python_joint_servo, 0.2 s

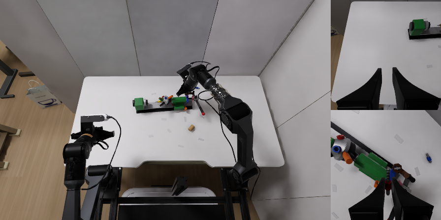R joints 27 123 -107 0 64 -14, 438 -83 148, 19 13 -97, 65 -76 2, 10. L joints 4 31 -35 -1 57 1, 168 317 260, 64 4 -77, 6 -100 0, 17. Camera -126 32 1012, 46 0 -89, 0 -100 0
right.servo_j([0.467, 2.155, -1.868, -0.003, 1.116, -0.250])
right.gripper.move(0.010)
left.servo_j([0.075, 0.543, -0.608, -0.016, 1.003, 0.021])
left.gripper.move(0.017)

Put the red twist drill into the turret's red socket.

right.servo_j([0.573, 2.277, -2.112, 0.032, 1.122, -0.166])
right.gripper.move(0.000)
left.gripper.move(0.018)
